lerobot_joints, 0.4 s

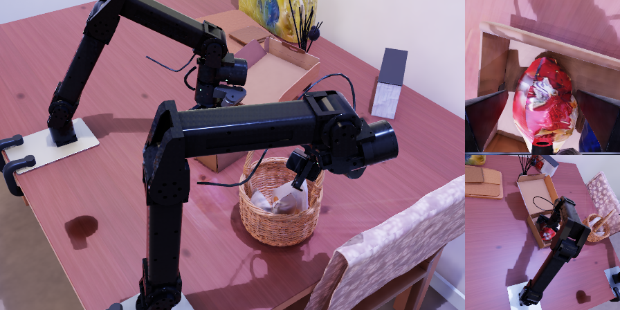R joints -17 97 94 -77 -59 44, 351 -253 259, 32 80 -50, 65 20 74, 51. L joints -27 121 91 -69 6 34, 317 135 37, -18 -1 -98, 84 51 -16, 87. Camera -141 -849 854, 37 67 -64, 87 -49 0
{"right_j1.pos": -16.6, "right_j2.pos": 96.5, "right_j3.pos": 93.5, "right_j4.pos": -77.0, "right_j5.pos": -59.2, "right_j6.pos": 43.5, "right_grip.pos": 58, "left_j1.pos": -26.8, "left_j2.pos": 121.4, "left_j3.pos": 91.4, "left_j4.pos": -69.5, "left_j5.pos": 6.1, "left_j6.pos": 34.1, "left_grip.pos": 99}

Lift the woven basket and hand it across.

{"right_j1.pos": -16.6, "right_j2.pos": 96.5, "right_j3.pos": 93.5, "right_j4.pos": -77.0, "right_j5.pos": -59.2, "right_j6.pos": 43.5, "right_grip.pos": 57, "left_j1.pos": -26.9, "left_j2.pos": 121.4, "left_j3.pos": 91.7, "left_j4.pos": -69.9, "left_j5.pos": 6.6, "left_j6.pos": 34.3, "left_grip.pos": 98}
